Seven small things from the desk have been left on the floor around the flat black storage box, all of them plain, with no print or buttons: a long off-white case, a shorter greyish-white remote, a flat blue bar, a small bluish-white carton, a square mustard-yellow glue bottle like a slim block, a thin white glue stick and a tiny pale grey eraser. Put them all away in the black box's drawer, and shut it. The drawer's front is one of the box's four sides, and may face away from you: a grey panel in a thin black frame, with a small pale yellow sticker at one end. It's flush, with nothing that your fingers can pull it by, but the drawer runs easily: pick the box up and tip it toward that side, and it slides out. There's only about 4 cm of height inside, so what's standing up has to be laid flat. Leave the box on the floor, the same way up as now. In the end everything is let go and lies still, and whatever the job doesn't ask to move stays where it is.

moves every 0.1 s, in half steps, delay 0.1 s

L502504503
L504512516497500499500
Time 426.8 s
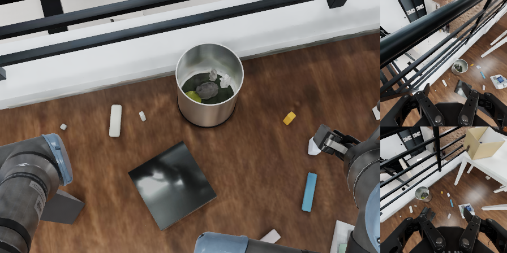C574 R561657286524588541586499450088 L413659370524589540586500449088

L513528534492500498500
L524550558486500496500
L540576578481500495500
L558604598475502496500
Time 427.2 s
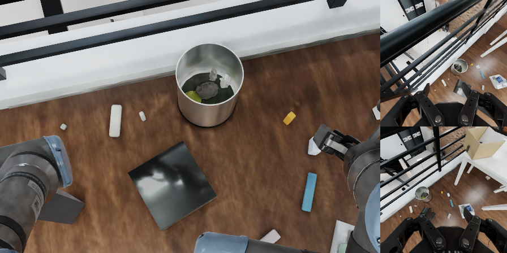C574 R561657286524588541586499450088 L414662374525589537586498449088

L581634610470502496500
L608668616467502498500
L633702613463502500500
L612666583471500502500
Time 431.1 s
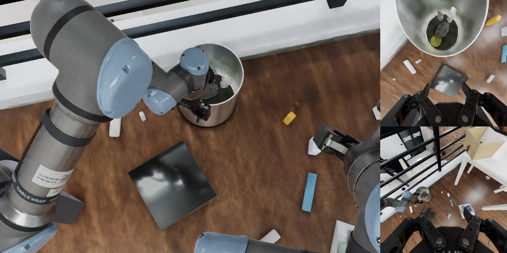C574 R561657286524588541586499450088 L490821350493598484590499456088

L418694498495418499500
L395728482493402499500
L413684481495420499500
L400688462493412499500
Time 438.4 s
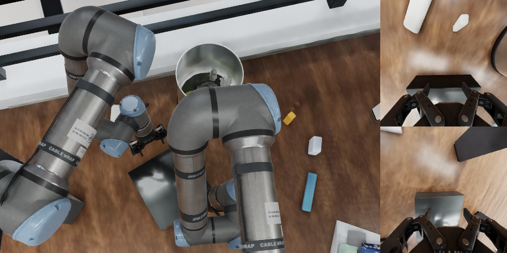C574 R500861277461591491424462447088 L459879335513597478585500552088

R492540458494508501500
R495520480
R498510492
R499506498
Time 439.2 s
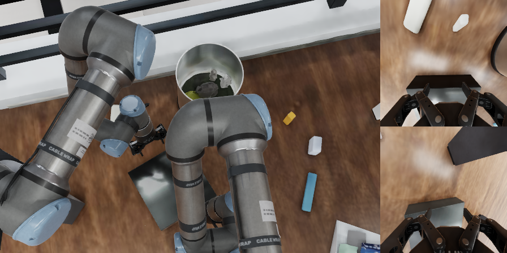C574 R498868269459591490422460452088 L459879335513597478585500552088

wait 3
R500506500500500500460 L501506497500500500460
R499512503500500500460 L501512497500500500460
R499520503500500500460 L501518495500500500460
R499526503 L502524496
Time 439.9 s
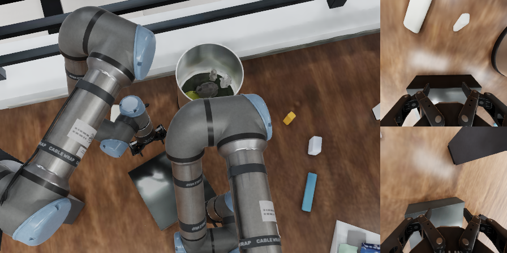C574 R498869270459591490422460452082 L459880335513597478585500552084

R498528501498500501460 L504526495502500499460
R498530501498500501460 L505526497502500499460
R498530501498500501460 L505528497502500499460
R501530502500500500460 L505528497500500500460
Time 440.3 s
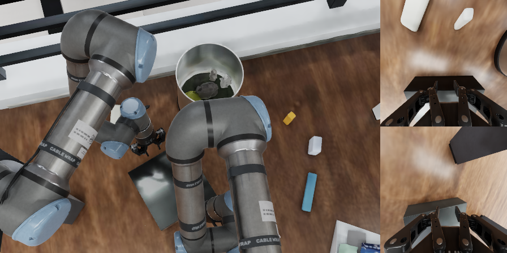C574 R498872270459591490422459452044 L459883334513597478585500552046

R501530502500502500460 L504528495500500500460
R501530502500502500472 L504530495500500500468
R501530502500502500487 L505532493500500500482
R498530501499500498493 L507534492500500500492
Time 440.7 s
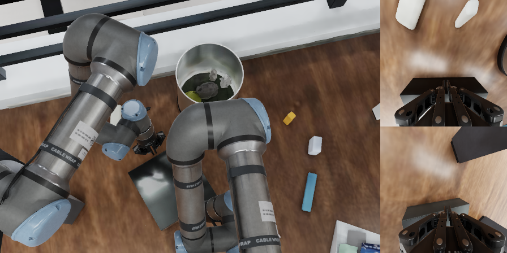C574 R498875271459591490422459452005 L460886333513597478585500552007

R498530501 L505526493500500500495
R498530501 L504518495
R498530501 L503512498
R501532502 L503506501
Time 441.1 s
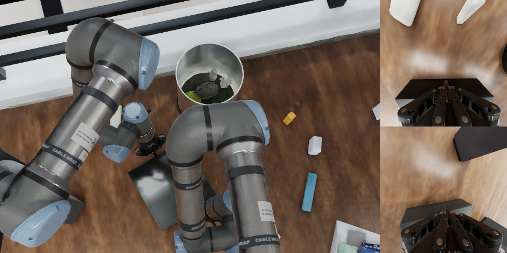C574 R498879271459591490422460452000 L460889332513597478585500552001

R501532502 L503504501
R501532502
R500530500
R498530501
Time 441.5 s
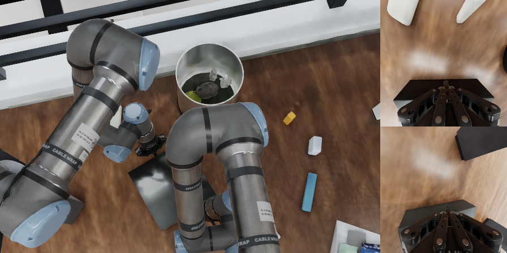C574 R498882271460591489422460452000 L461890333513597478585500552001

R498530501
R499528503
R499524503
R499522503
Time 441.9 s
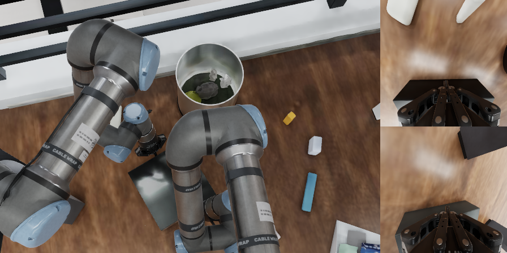C574 R498886272460591489422460452000 L461890333513597478585500552001

R499522503
R497520502
R497518502
R497516502
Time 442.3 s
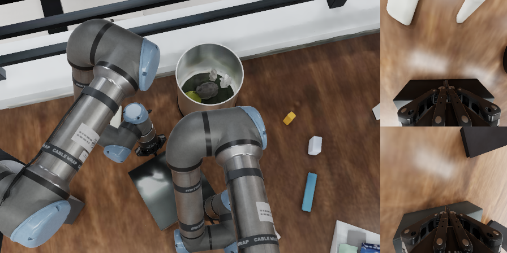C574 R498889272460591489422460452000 L461890332513597478585500552001

R498512501
R498508501 L502498499
R498506504 L502498496
R498504504 L504500495
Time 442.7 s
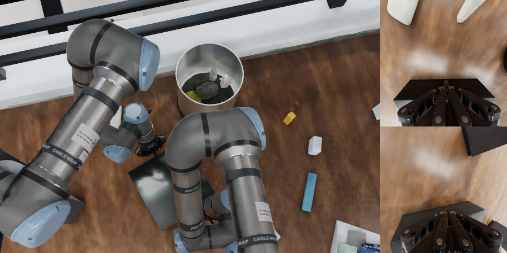C574 R497890273460591489422460452000 L460890332513597478585500552001

R496502505 L504500495
R497502506 L504500495
R497500506 L503500494
R495500507 L503500494
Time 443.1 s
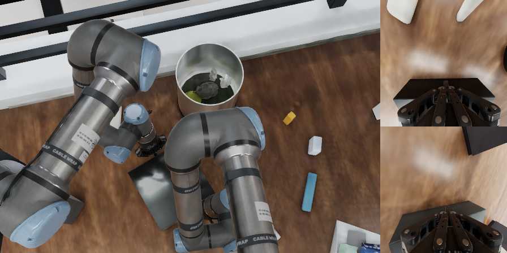C574 R497890273460591489422460452000 L461890332513597478585500552001

R496498509501502502500 L502500492
R497498511 L502502492
R496498514 L501502490
R496496514504500502500 L500502488497500499500
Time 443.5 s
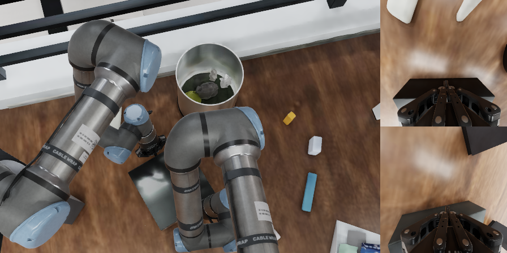C574 R497890273460591489422459453000 L461890332513597478585500552001

R496496516 L499502487
R494496517 L500502484
R495494519505500501500 L500502484
R493494520505500501500 L500502484
R493494520505500501500 L500502484
R493494520505500501500 L500502484
R493494520505500501500 L500502484
R495494519 L499502482
R495496519 L499502482
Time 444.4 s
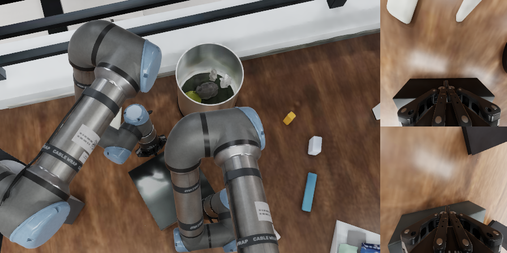C574 R497890273459591489422459453000 L461890332514597479585500553001

R495496519 L501502481
R494496517 L501502481
R494496517 L502502483
R494496517 L502504483
R494496517 L502504483
R494496517 L502504483
R494496517 L502504483
R494496517 L502504483
R495490519 L501498481
R494484522 L500492479493502499500
R488478516502500508500 L495484475491500505500
R484472512500500512500 L491478473489500509500
R479468507497500518500 L487474468487500514500
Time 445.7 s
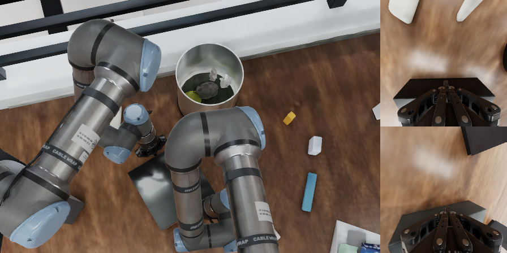C574 R497889273459591489422459453000 L461889331513597478585501552001

R476466502495500519500 L484474463487500517500
R477466499494500522500 L483474462485500518500
R477466497492500523500 L483474459484500521500
R479468496492500523500 L486476460484500521500
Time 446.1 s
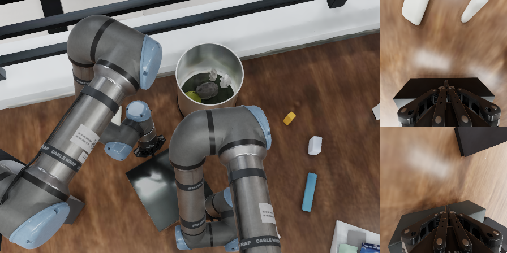C574 R494886271452586485426451455000 L458885329506596473585510553001

R482470497491500524500 L488476459484500521500
R483470498491500524500 L489476460482500522500
R485472497491500524500 L489476460482500522500
R486472499491500524500 L490478462483500523500
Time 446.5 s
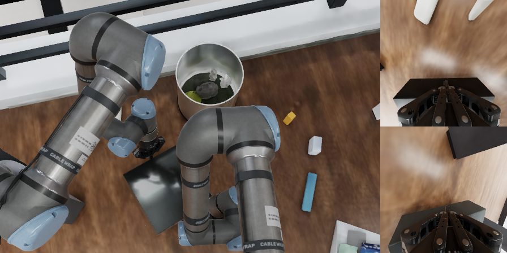C574 R493883269444581480431442458000 L456882326497594467583520552001

R487472501491498524500 L492478466485500522500
R489474501491498524500 L493480467485500522500
R490474503491498524500 L495480466484500521500
R492474502491500524500 L496480468484498521500
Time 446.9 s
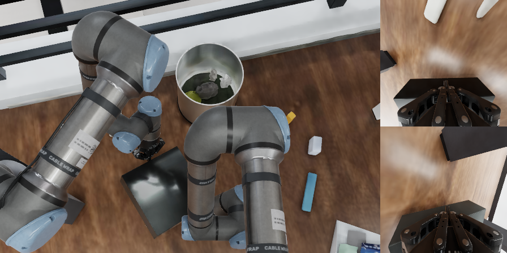C574 R492880267438575476436434460000 L455880324490592463581530551001

R492474502491500524500 L496480468484498521500
R493476504491500524500 L497480470484498521500
R493476504491500524500 L497480470485498522500
R496474505491500521500 L497478470484498521500
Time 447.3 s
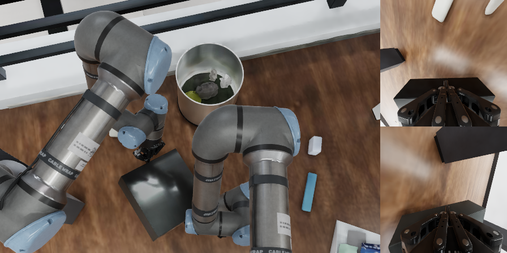C574 R491878265432567471443426464000 L454878322482589457578539549001

R496470505493498520500 L497474470486498520500
R498466504494498517500 L497470470487498517500
R498462504494498517500 L498466469488498516500
R498460504494498517500 L499462470488496516500
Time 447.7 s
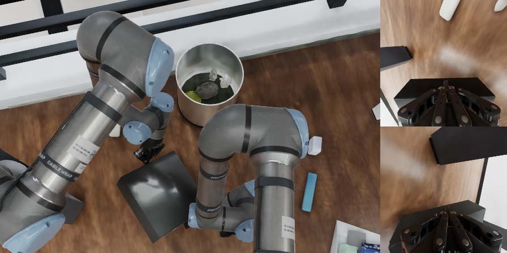C574 R491875263427560467449420467000 L453875320475584453574548548001

R499458505496498516500 L500460472489496513500
R500456504495498515500 L500460472489496513500
R500456504496500514500 L502460471490496510500
R502456503498498508500 L502460471493496508500
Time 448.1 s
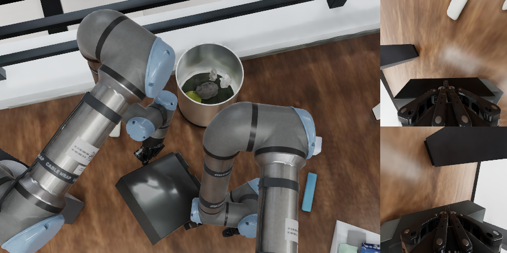C574 R491870262424554464455416470000 L452870318471581449569555547001

R502456503499498507500 L501460469494496506500
R504458502 L503460468497496502500
R505458504502496503500 L503462468497494502500
R506460503 L503462468497494499500
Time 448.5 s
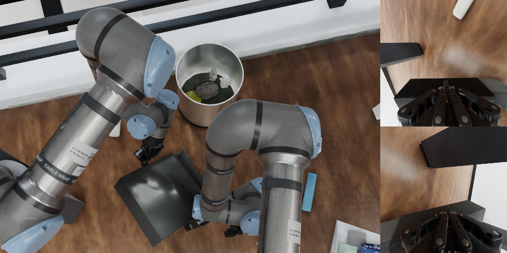C574 R491866260423551462457414471000 L452866316469579447567557547001

R509460504503496501500 L504462468497494499500
R509460504 L505462469497494499500
R511460503503496501500 L505460469497492499500
R512460505503494501500 L505460469497492499500
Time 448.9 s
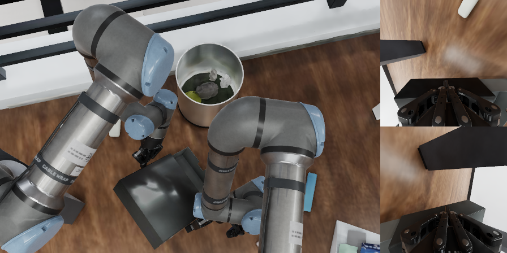C574 R492861259424551460458414470000 L452861314470579446566557548001

R512458505503494501500 L506460471499492498500
R513460506503494501500 L508462470499492498500
R513460506503494501500 L508462470499492498500
R511470507 L508472474497494499500
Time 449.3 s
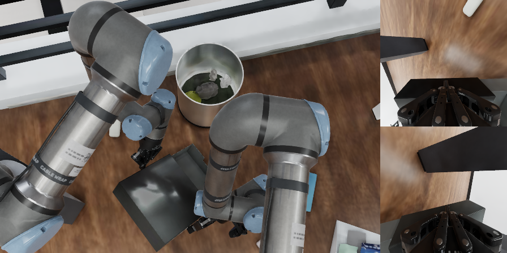C574 R494857258425551458459414469000 L452856312472579446565557550001

R507478508 L509480479
R503486510 L508488482
R500492512 L505494485
R498496513 L506496487
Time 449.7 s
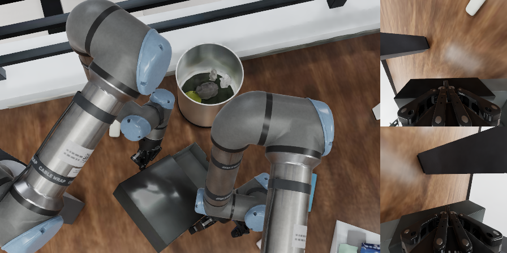C574 R495854258426551457460414468000 L452854311473579445564557551001

R499496514 L505498488
R499498514 L505498488
R499498514 L505498488
R497498515 L505498488
R497498515 L505498488
R497498515 L506500490
R497498515 L506500490
R497498515 L504500491
R497498515 L506500490
R497498515 L506500490
R497498515 L506500490
R499504514505500497500 L505504488501498497500
R502508512507498496500 L505510485503496494500
R507518512511496491500 L507520480506494490500
R510526510513494490500 L506528474506492487500
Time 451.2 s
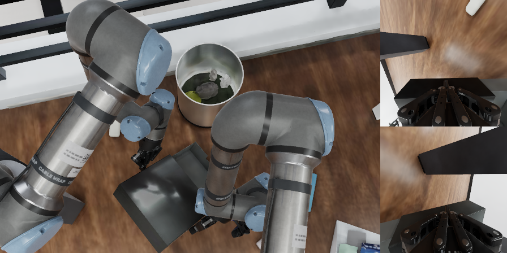C574 R496854258427552457459415467000 L452854311474580446564556552001

R512532509514494488500 L506534471508490486500
R515536505515492487500 L510536469510490485500
R516536504515492487500 L510538469510490485500
R517536506515492487500 L510538469510490485500
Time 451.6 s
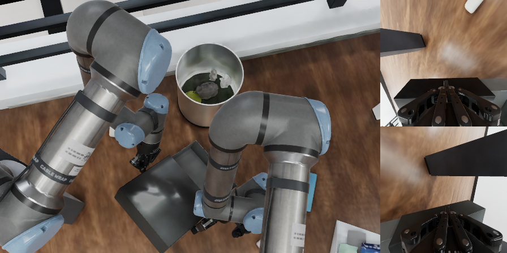C574 R498858258431559457456419461000 L453858309481584449565550557001

R517536509515492487500 L510538469510490485500
R517536509515492487500 L510538469512488484500
R518536508515492487500 L510538469512488484500
R517536509515492487500 L512536468512488484500
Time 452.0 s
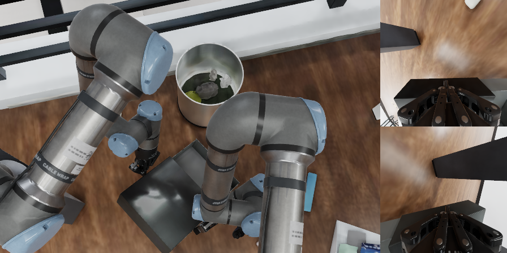C574 R500862258436564458453424456000 L453862307487587453566543561001

R518536511515492487500 L510536469510488485500
R518536511516490488500 L511536471510490485500
R518538511516490488500 L513538470510490485500
R518538511516490488500 L513538470510490485500
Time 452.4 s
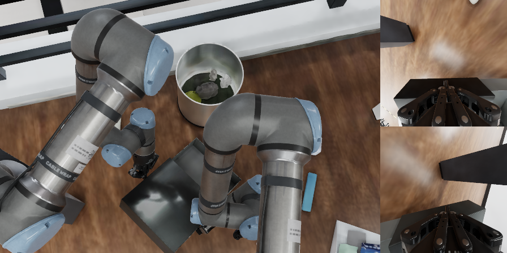C574 R502867258441570459450429450000 L453867305494590457565536567001

R518538511515490489500 L511538471511488487500
R518538511515490489500 L511536471511488487500
R517536513515490489500 L511536471511488487500
R517536513515490489500 L511536471511488487500
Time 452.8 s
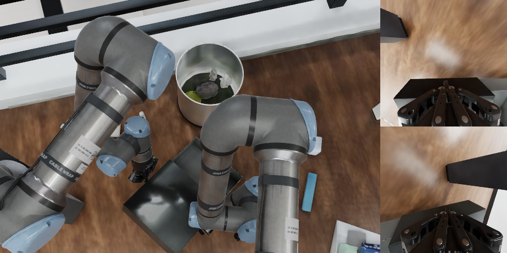C574 R505872258448575460449435443000 L454872303501593463564528572001

R517536513517490490500 L511536471511488487500
R517536513517490490500 L511536471511488487500
R517536513516490491500 L512536472511488487500
R517536513516488491500 L513538474511488487500
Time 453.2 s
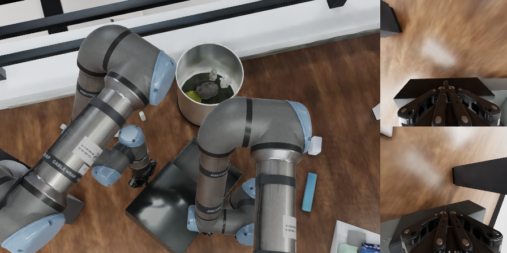C574 R507876258452579462449440438000 L454875301506594467561522576001

R517536513516488491500 L513538474511488487500
R517538513516488491500 L513538474511490487500
R514538513516490491500 L513538474512490489500
R512538514516490491500 L512538477512492489500
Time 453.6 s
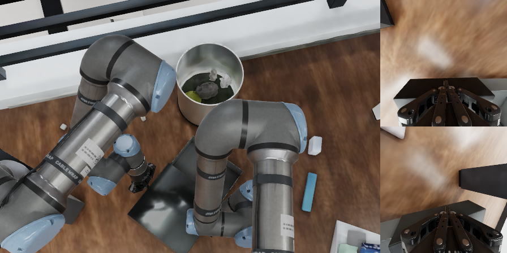C574 R510880258458583464450446433000 L455880299512595473558515580001

R507538512518494492500 L511538482514494488500
R502540512518496492500 L510540485514496488500
R498536513520498491500 L510538490514498485500
R495534512520500491500 L508536491516500484500
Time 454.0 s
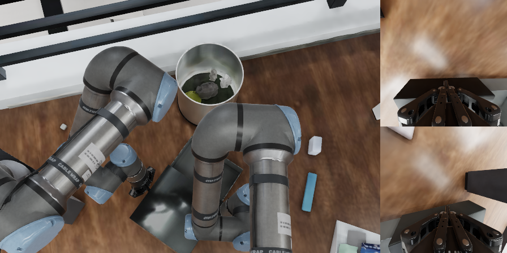C574 R512885258463587468450452428000 L455885297517596479557508582001

R494526510517500493500 L508526493512500489500
R495518507510500494500 L506518494508500491500
R496510505507500496500 L506512494504500495500
R498506504 L502508496
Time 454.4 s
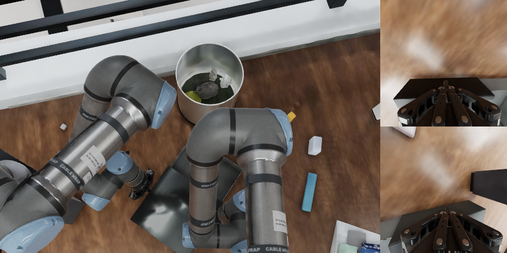C574 R512889258466590473448459425000 L456888297521597485556501583001

R500504500 L501504497
R502502499502500499500 L500504500
R505502497 L495502503
R509500492 L492502507
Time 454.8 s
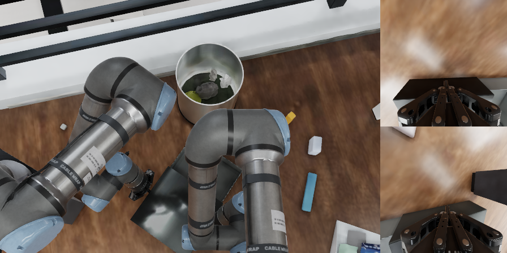C574 R512889258467591474448460425000 L456889297522596485557500582001

R511492491500500500540 L489494509502500499540
R512482489500500500540 L488484507501500502540
R512474489498500501540 L487476505501500502540
R509468492500500500540 L490470506501500502540
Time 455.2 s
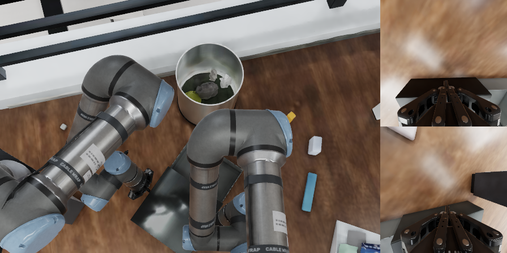C574 R513888257467591474448460425011 L454888297522596485557500582009

R510466494500500500540 L491466508500500500535
R510464494500500500535 L491464508500500500521
R510462494500500500522 L491464508500500500507
R509462495500500500522 L492464507
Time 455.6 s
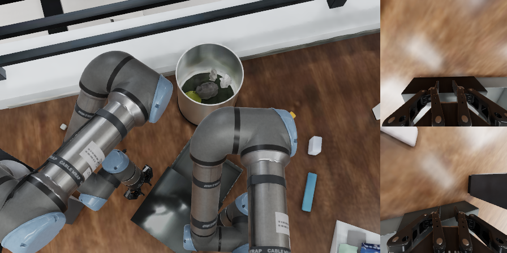C574 R514885256467591474448459425044 L453884298521597485557500582042

R507472496500500500515 L494472506
R505480497 L496482505
R503488498 L498490504
R502494499 L499494503
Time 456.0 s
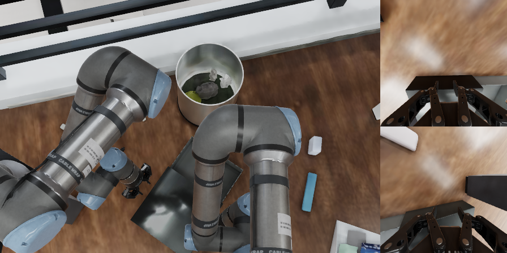C574 R515881256467591474448459425062 L452881299521597485557500582044

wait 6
R501500502
R506502503503498501500
R513504506507492501500
R521508509510486501500
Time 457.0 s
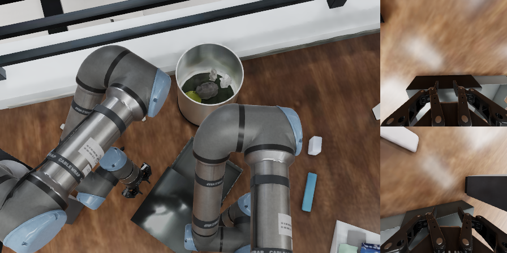C574 R515880256467591474449460424062 L452880299521597485557500582044

R531512514514480501500
R539514517519474501500
R550516520523468501500
R559518522526462501500
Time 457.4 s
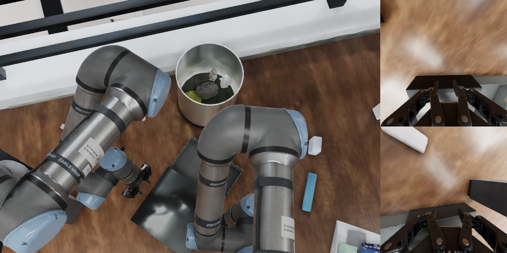C574 R519881257468592477454464419062 L452880299521597485557500582044

R567520521528456500500
R576522521530452499500
R584522519531448498500
R591522517532444496500
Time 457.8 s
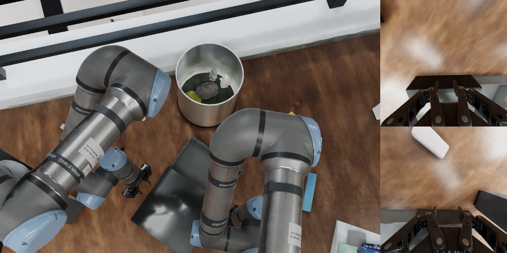C574 R526884260472594482470474408062 L452880299521597485557500582044

R596522514531442494500
R601522512530440492500
R605522507529438490500
R607520501528438489500
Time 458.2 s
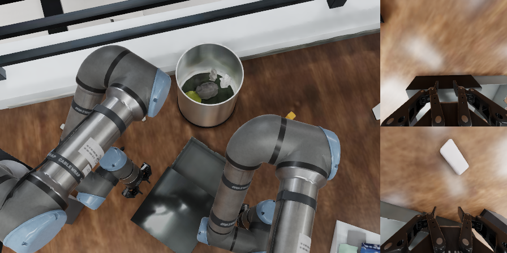C574 R538886262477597489492487401062 L452880299521597485557500582044

R608518496525438488500
R608516491522438485500
R607516485519440485500
R605514482516440484500
